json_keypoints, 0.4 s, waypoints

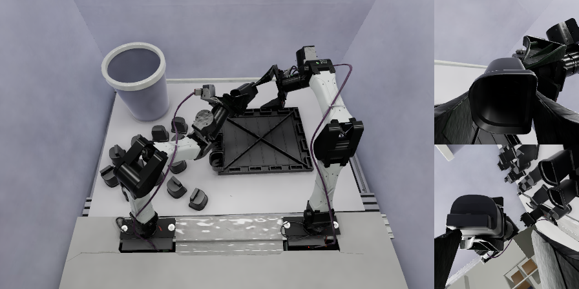R 417 -116 285, 15 84 -52, -47 -40 -79, 85. L 409 -45 295, 83 -50 25, -53 -57 62, 60. Camera -169 45 960, 49 0 -87, -2 -100 -1
{"right": {"points": [398.5, -217.2, 347.8, 441.5, -95.2, 326.7, 392.1, -137.6, 243.8]}, "left": {"points": [309.1, 15.1, 264.7, 387.2, -67.7, 320.1, 430.0, -21.7, 270.1]}}

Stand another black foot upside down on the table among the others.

{"right": {"points": [400.2, -192.8, 341.4, 442.2, -69.6, 325.0, 390.8, -109.0, 240.9]}, "left": {"points": [307.7, 11.1, 248.7, 395.3, -63.0, 289.0, 416.6, -40.6, 264.5]}}
